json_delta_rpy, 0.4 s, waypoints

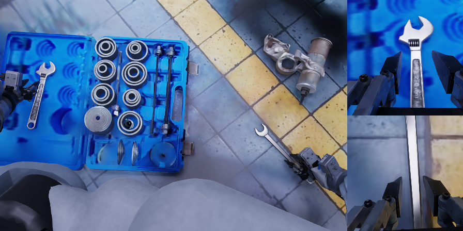R 354 -270 17, 21 45 -87, 90 -43 -1, 29. L 246 638 109, 62 15 -77, 23 -97 -1, 37. Camera 94 58 1203, 20 9 -98, 39 -92 0

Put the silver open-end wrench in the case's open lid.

{"right": {"position": {"x": 1.2, "y": -0.5, "z": -2.4}, "rotation": {"roll": -0.2, "pitch": -0.4, "yaw": 0.0}, "grip": 0.00}, "left": {"position": {"x": 1.7, "y": -4.4, "z": 19.0}, "rotation": {"roll": 0.0, "pitch": -0.2, "yaw": -0.9}, "grip": 0.37}}
